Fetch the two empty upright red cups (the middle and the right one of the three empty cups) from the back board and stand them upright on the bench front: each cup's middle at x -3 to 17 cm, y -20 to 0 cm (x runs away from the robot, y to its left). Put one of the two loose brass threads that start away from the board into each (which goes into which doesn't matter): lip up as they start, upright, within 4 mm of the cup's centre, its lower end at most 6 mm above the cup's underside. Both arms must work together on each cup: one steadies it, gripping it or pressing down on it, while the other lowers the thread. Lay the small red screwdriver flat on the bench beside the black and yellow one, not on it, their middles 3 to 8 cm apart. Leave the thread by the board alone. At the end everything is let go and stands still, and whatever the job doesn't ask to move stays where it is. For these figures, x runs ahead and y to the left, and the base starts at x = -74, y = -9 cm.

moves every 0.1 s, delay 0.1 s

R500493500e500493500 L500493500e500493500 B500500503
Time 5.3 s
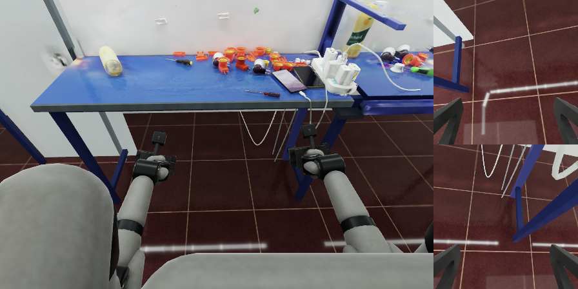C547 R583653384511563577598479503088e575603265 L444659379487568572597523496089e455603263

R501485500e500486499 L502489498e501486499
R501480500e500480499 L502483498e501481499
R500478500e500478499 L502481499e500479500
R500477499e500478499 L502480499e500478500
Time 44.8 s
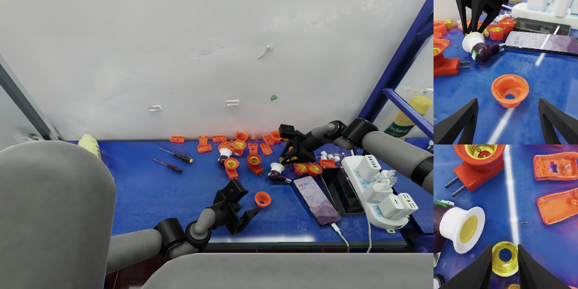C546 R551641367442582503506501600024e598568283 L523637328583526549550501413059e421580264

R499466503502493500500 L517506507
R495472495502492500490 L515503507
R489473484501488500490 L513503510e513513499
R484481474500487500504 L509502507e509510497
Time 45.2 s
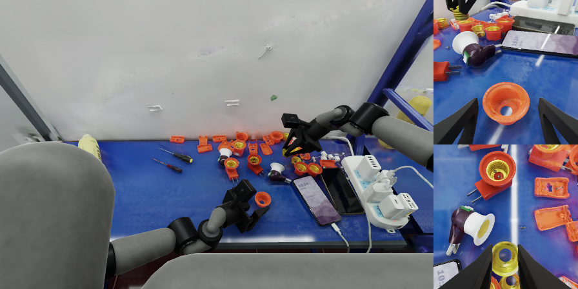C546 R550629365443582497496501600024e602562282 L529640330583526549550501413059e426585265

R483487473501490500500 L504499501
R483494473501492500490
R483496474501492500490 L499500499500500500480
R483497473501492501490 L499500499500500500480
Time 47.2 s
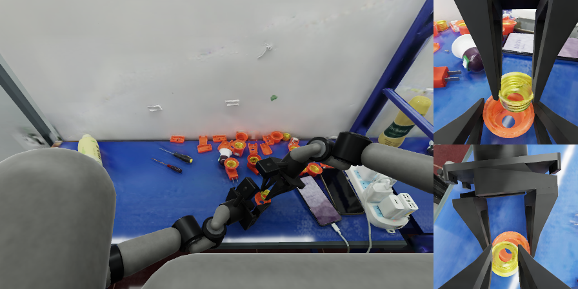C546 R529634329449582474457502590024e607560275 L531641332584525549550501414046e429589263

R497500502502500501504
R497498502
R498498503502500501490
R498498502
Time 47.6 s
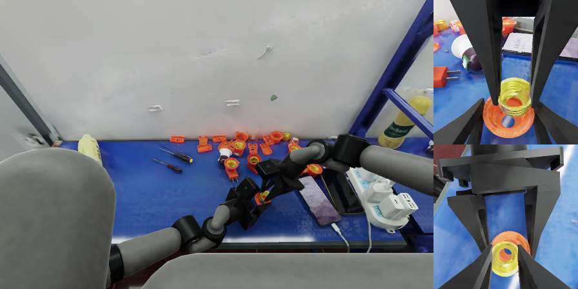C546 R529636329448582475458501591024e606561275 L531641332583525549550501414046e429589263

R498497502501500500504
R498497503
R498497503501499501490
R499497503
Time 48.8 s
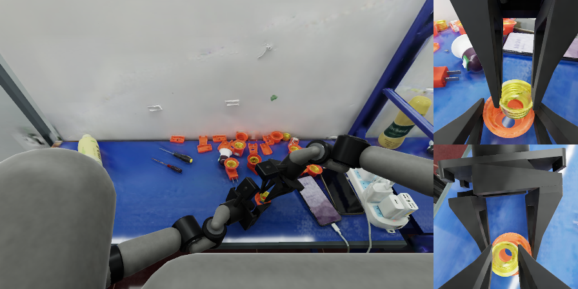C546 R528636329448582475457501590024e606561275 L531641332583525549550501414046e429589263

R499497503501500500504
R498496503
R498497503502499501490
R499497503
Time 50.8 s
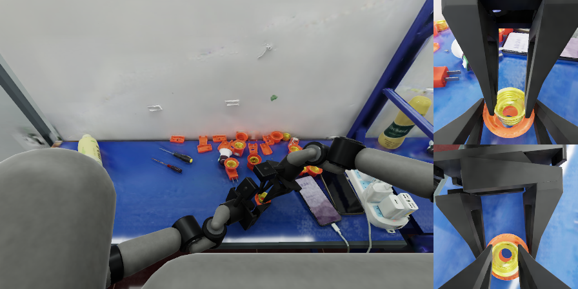C546 R528638329448582474457501590024e605563275 L531641332583525549550501414046e429589263

R498497504502500500504
R499496504
R499497504501500500490
R499496504
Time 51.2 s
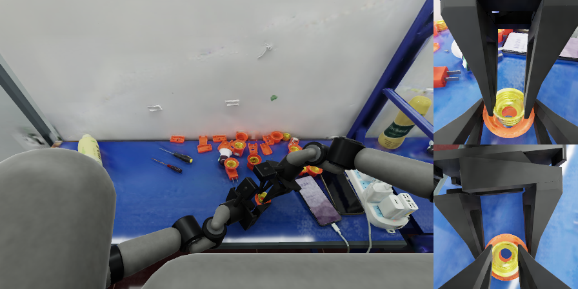C546 R528638330448582475457501590024e605563275 L531641332583525549550501414046e429589263

R499496504501500501504
R499496504
R499497504502500500490
R499497504
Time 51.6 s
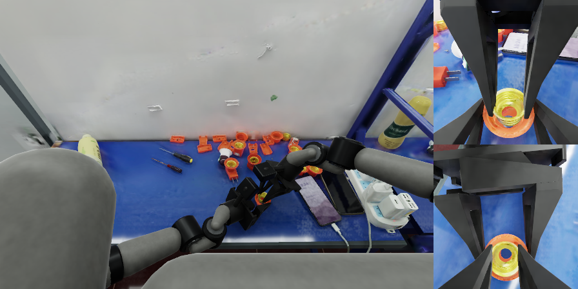C546 R528638330448582475457501590024e605563275 L531641332583525549550501414046e429589263

R499496504501500501504
R499496504
R499497503501500500490
R499497504
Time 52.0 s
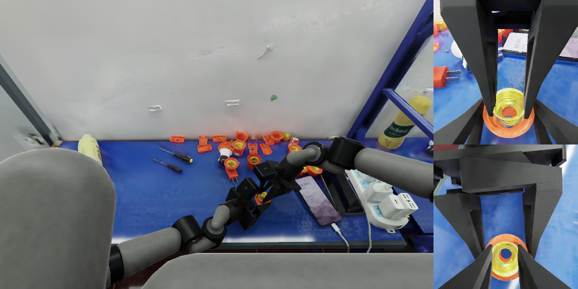C546 R528638330448582475457501590024e605563275 L531641332583525549550501414046e429589263

R499497504501500500504
R499496504
R499496504501500501490
R499496504
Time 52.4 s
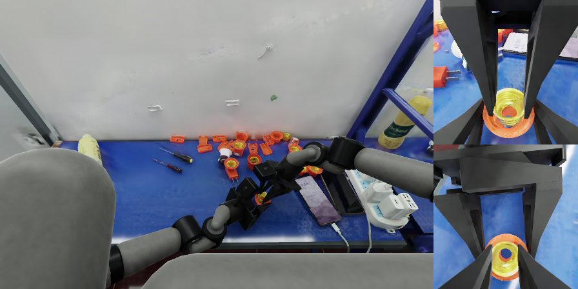C546 R528638330448582475457501590024e605563275 L531641332583525549550501414046e429589263

R499496504502500501504
R499496504
R499497504501500500490
R500497504
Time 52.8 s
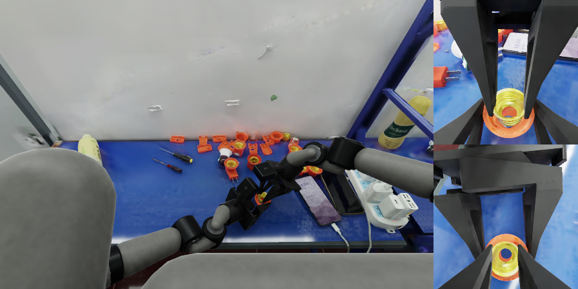C546 R528638330448582475457501590024e605563275 L531641332583525549550501414046e429589263

R499498504501500500504
R500499505
R499500505502500501490
R499502504
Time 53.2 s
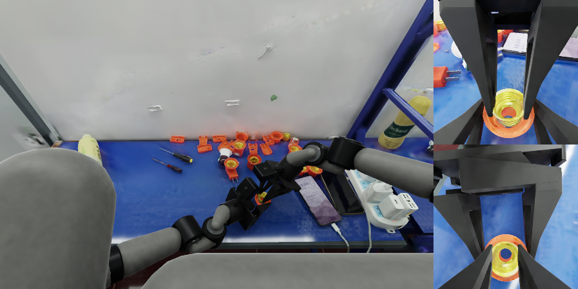C546 R528639330448582474457501590024e605563275 L531641332583525549550501414046e429589263

R499500504501500501504
R499498504
R499497505501500500490
R498497505
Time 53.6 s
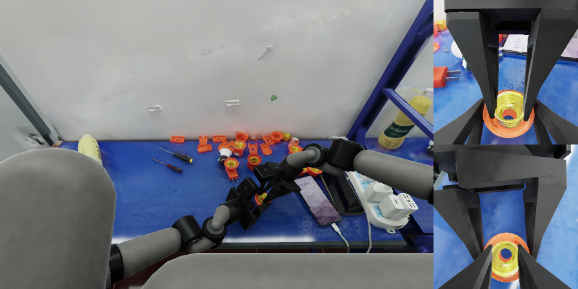C546 R528640330448582475458501591024e605564275 L531641332583525549550501414046e429589263

R498496504502499501504
R499497504
R500497504501500500490
R500497504
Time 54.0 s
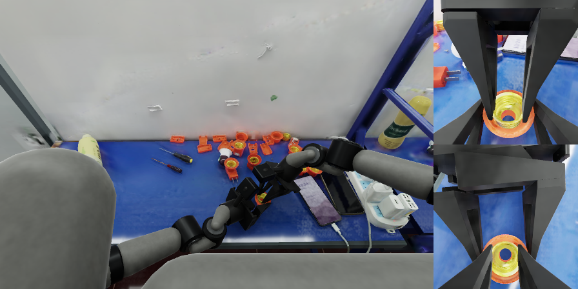C546 R527640330448582475457501590024e605564275 L531641332583525549550501414046e429589263

R499496504501500500504
R499496504
R499496504501500501490
R499497504
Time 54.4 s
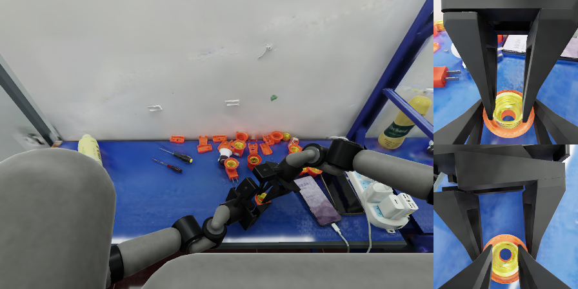C546 R527640330448582475457501590024e605564275 L531641332583525549550501414046e429589263

R500497504502500500504
R500497504
R499497504501500500490
R499497504
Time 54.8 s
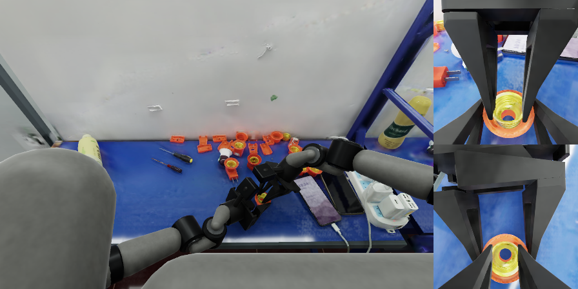C546 R528640330448582475457501590024e605564275 L531641332583525549550501414046e429589263

R499497504501500500504
R499496504
R499496504501500501490
R499497504
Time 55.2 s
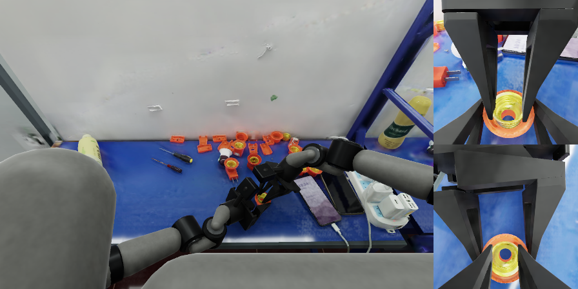C546 R528640330448582475457501590024e605564275 L531641332583525549550501414046e429589263

R499497504502499500504
R500497504
R499496504501500500490
R499496504
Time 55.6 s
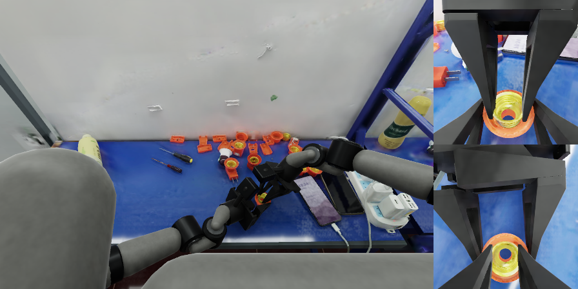C546 R528640330448582475457501590024e605564275 L531641332583525549550501414046e429589263

R499496504501500501504
R499497504
R499498504501500500490
R499498504501500500514
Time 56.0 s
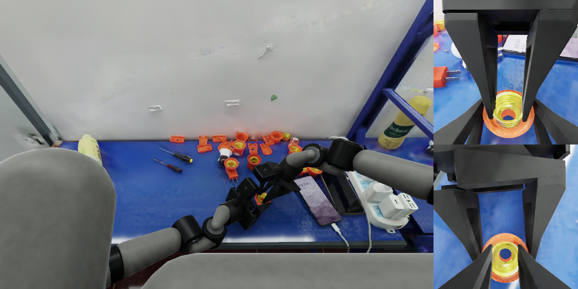C546 R528640330448582475457501590024e605564275 L531641332583525549550501414046e429589263

R499498504501500501505
R499497503
R500498504
R500498504
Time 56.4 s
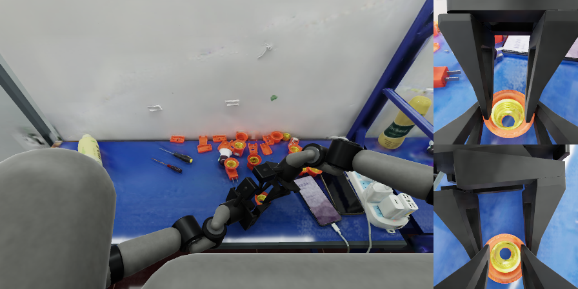C546 R527640330448582475457501590030e605564275 L531641332583525549550501414046e429589263

R500498504
R500496504
R500494504
R504484507
R509474510502500500500
R517472520507501497500
R521474530511503495500
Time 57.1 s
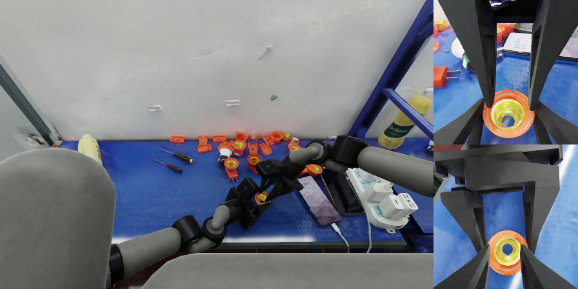C546 R529636331448582475457501590029e606561275 L531641332583525549550501414046e429589263

R517483525509503495500
R516487527510504495500
R516488533513504494500
R517487536514505494500
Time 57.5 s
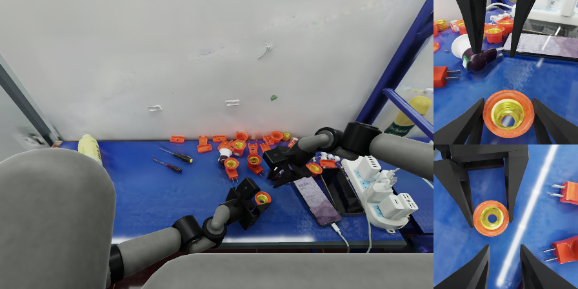C546 R536631339453587486461493592029e608556275 L531641332583525549550501414046e429589263

R516488538513505494500
R516492539513505494500
R513492539513504494500
R512491539513504494500
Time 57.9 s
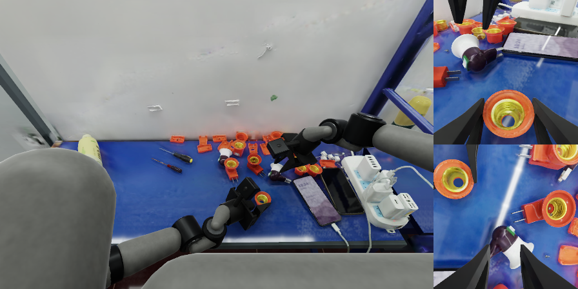C546 R543629352461592503466482592029e607555276 L531641332583525549550501414046e429589263

R512490540514504494500
R512490539514505495500
R512490539513505495493
R512490540513504494493
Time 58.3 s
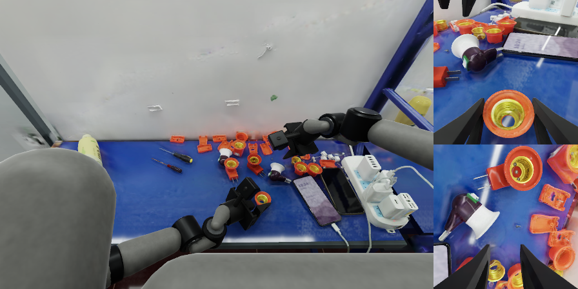C546 R548628365470593520469470590028e606557279 L531641332583525549550501414046e429589263

R512489540513504494500
R510490540513504495500
R509493538512504495500
R508494533511504496500
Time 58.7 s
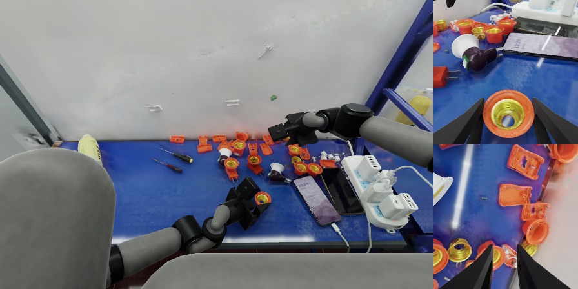C546 R554628378480591535471460587023e602559282 L531641332583525549550501414046e429589263

R502499525508502498500
R499503519505501499500
R498506513
R496503511
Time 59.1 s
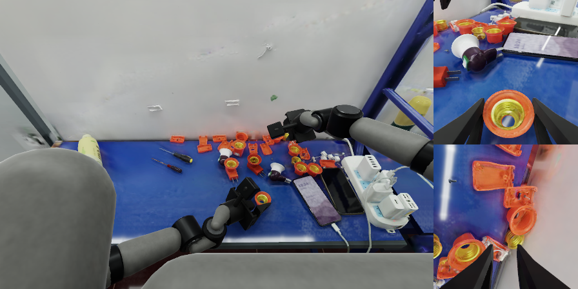C546 R556630386485589543473455585023e599562285 L531641332583525549550501414046e429589263

R497501510503500500500
R498499508
R497500506
R498501506
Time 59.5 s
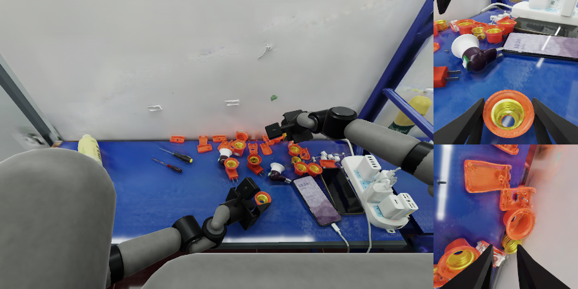C546 R556632388485589544473454584023e597564286 L531641332583525549550501414046e429589263

R498503506
R497503506
R497499506
R497496505
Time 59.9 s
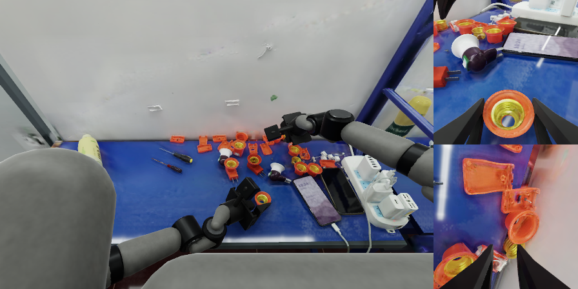C546 R556635389486589544473454584023e595565287 L531641332583525549550501414046e429589263

R498494505
R499494505
R499494505
R499496503
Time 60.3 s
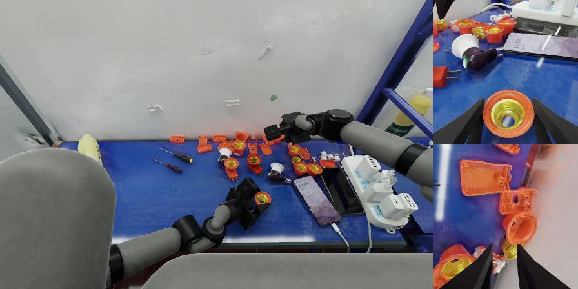C546 R555635389485588544473453584023e595565287 L531641332583525549550501414046e429589263

R499497502
R499497502
R499497502
R499497502
R499497502
R499497502
R500497502
R500497501
R500498501
R500498501
R500498501
R500498501
R500498501
R500497501
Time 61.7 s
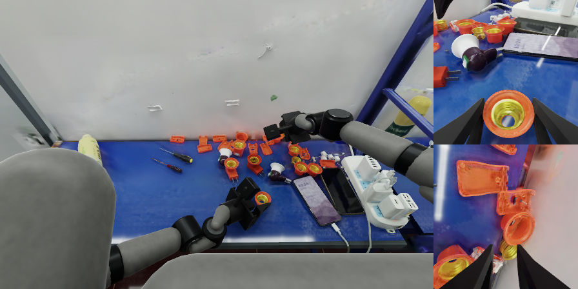C546 R555635390485588545473452584023e595566287 L531641332583525549550501414046e429589263

R501498500
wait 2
R500498500
R500498500
R500506503 L500498500500500500515
R499513505 L500498500500500500515
R498517506 L494495496500500500511
R494517505 L488492493
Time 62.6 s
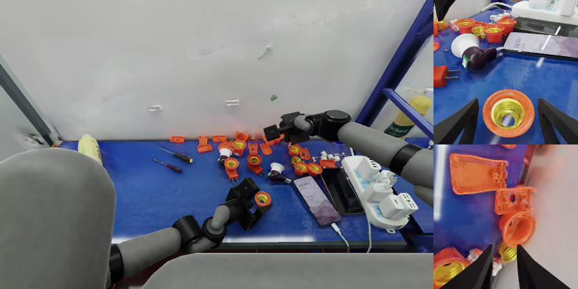C546 R555638392486588546473452583023e593567288 L530641332583526549550501414058e428588263

R495511505 L485492491
R496506503 L487492493
R497503502 L490491495
R499502501 L494492498
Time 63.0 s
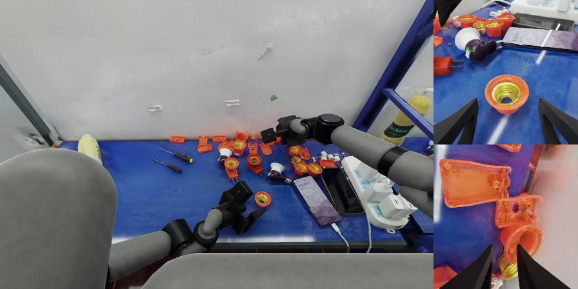C546 R554642393485588545473452583023e589569290 L525640328583527548550502413059e424585262

L495493498
L495492498
L494492497
L494493498e495496494
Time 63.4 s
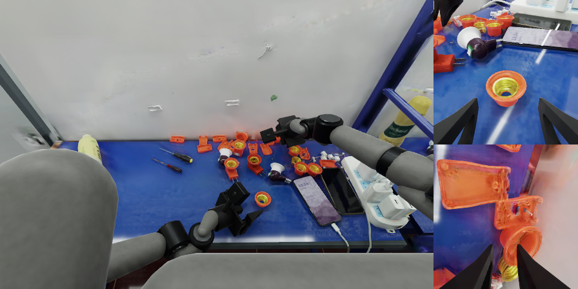C546 R554642394485588545473452583023e589570290 L523639327583527548550501413059e422583261

L494493497e495497493
L497494498
R500500499500500500477 L499496498
R500499500500500500477 L501495500
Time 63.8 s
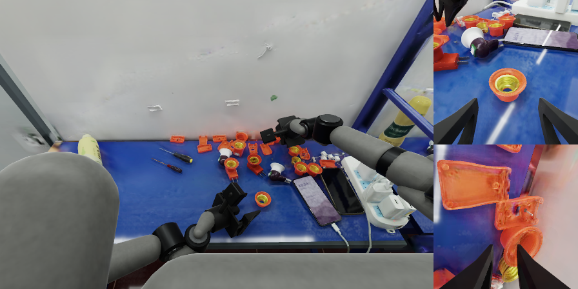C546 R554642394485588545473452583017e589570290 L521638326583527549551501414059e421582259

R500499500500500500490 L501495500
R500501498499499500495 L501495500
R500501498499499500495 L501496500
R500501498499500500495 L501497500
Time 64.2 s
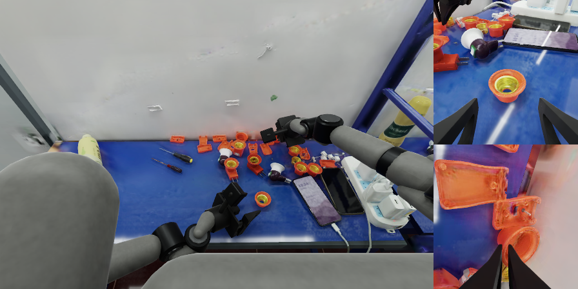C546 R554642394484587546472452583005e589570290 L521638326583527549551501414059e420582259

L500497500
L500498500
L500498500
L500498501
L500498501
L500498501
L500498501
L500498501
L500498501
L500498500
L500498500
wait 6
R499491497 L491497497
R499483494 L481495494500500499500
R497476490 L470495491500500499500
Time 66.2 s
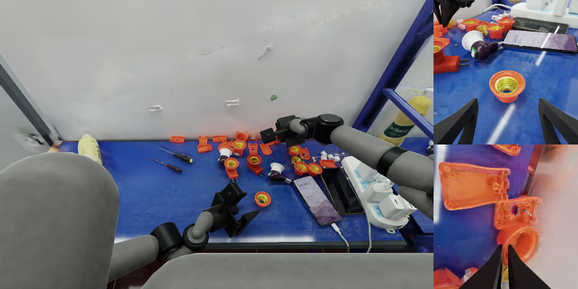C546 R553641392484588545472453583005e590569290 L519636325584525549550501413059e419581258

R498470492 L465495489501499499500
R497468492 L464495487501499499500
R499474497 L475498490
R497476494502500500496 L475497492499500499500
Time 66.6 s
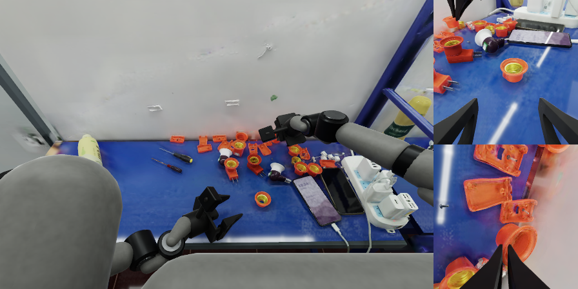C546 R550635387484589543472454584005e595566287 L508634322584523550550502414059e413573256

R492477487 L471493490
R488476482501499500496 L463495488500500499500
R493479490 L473498491
R494485488 L475498491500500499500
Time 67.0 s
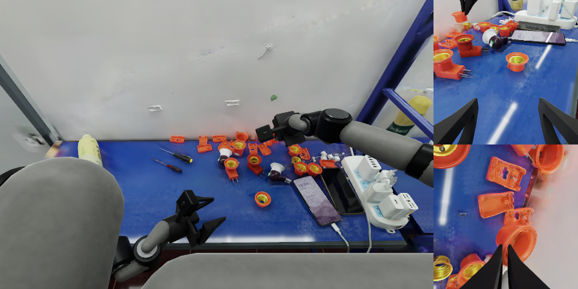C546 R546628381483589543471454584005e599563284 L497631318585520549550501413059e409565254

R490490481 L469496489
R483492474502499500496 L462497488500499500500
R489492485 L473499492
R492493486 L482500494
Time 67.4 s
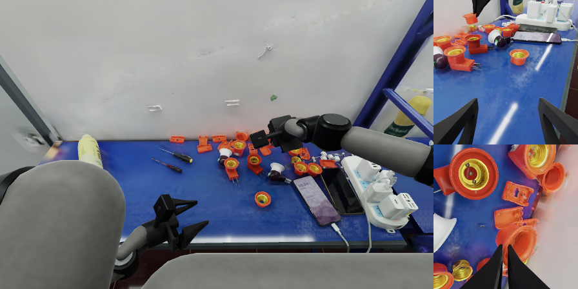C546 R540626371483589542470454584005e602560281 L485629314585518549550502413059e406558253

R489493481503500500496 L485499494500500499500
R481494472 L483499494
R482494473 L488501496
R485493475 L495500498
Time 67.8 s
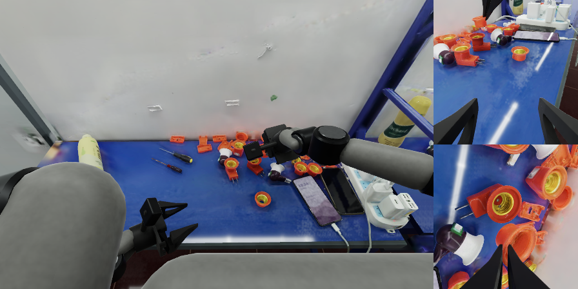C546 R534626360483589542469454583005e603560279 L480628312585517549550502413059e405555252

R483493476503499500496
R482494475503499500496
R483496475
R484496478
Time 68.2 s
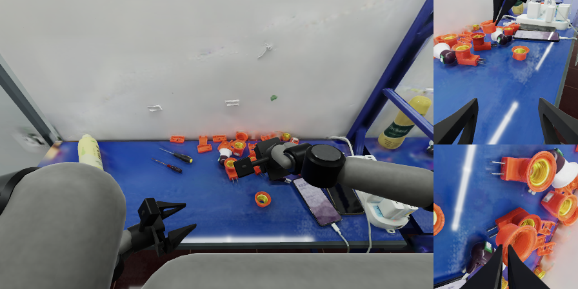C546 R528627348483589542468455583005e603560277 L479628312585517549550502413059e405554252

R483500479503499501496
R481504480503499501496
R484504484e494502504
R487504489503500502496e494501505
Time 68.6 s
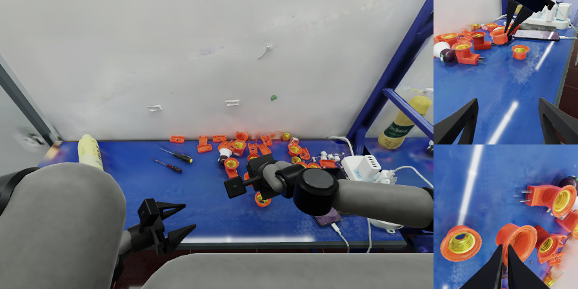C546 R521630336483589542467455583005e602563277 L479628312585517549550501413059e405555252

R491503496504500501496
R493504498503500500496
R493503498
R494500500503500501496
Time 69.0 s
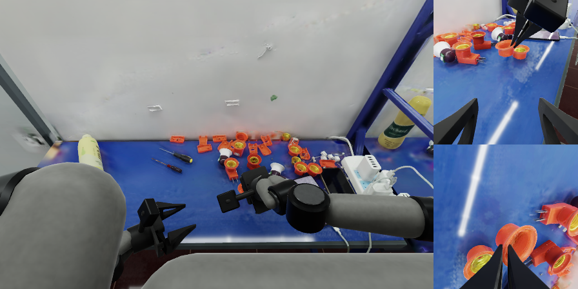C546 R518634331482589541466455583004e600565278 L479629312585517549550501413059e405555252

R496500501503500501496
R497500501503500501496
R497499502503500501496
R496500501
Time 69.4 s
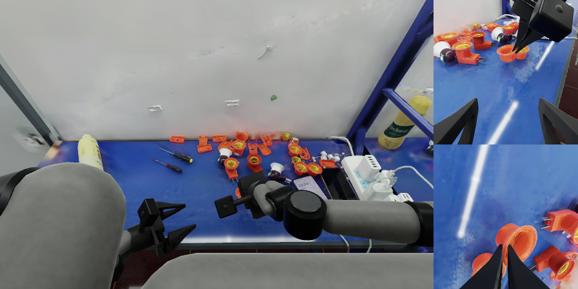C546 R516636329482589542465454582004e599566277 L479629312585517549550501413059e405555252

R496499502e496498505
R497499502e496497505
R498496505
R500492510503501500496
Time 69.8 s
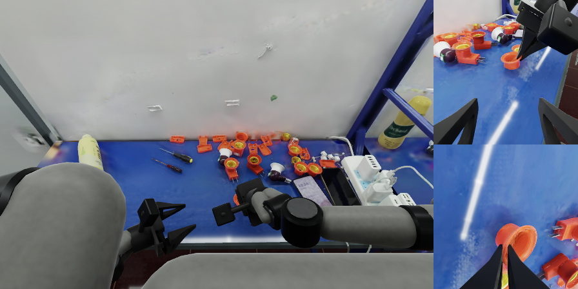C546 R515639326481590540465455582004e598567278 L479629312585517549550501413059e405555252

R500492509503501500496
R500493508503501500496
R500494506
R500494507
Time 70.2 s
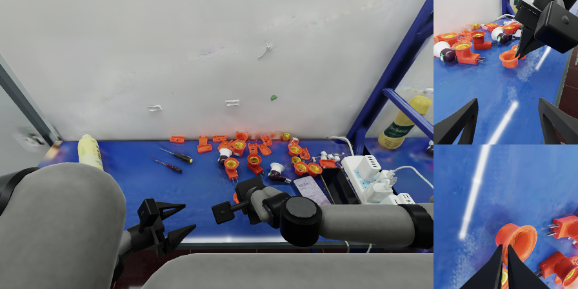C546 R515638326482589542466455582004e598567278 L479629312585517550550501413059e405555252

R500494507
R500494507
R501494507
R501494507
R501494507
R501494507
R501494507
R501494507
R501495506
R500496505
R500497504
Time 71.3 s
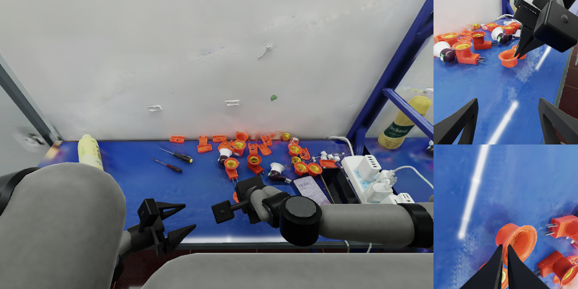C546 R515638327482589542466454582004e598567279 L479629312585517550550501413059e405555252

R500497503
R500497502
R500498502
R500498502
R500498502
R500498502
R500498502
R500498502
R500498502
R500498501
